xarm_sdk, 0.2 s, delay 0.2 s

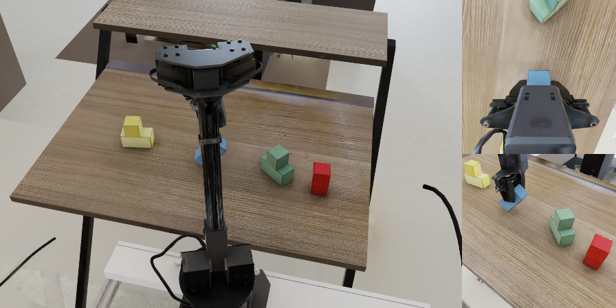R 282 83 52, -1 -17 -98, -98 -20 5, 29. Camera -321 -91 646, 69 16 -70, 22 -97 0
arm.set_servo_cartesian([282.1, 83.1, 52.1, 177.3, -9.7, -78.3])
arm.set_gripper_position(487)

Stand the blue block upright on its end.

arm.set_servo_cartesian([282.9, 91.9, 61.0, 178.6, -27.4, -79.6])
arm.set_gripper_position(311)
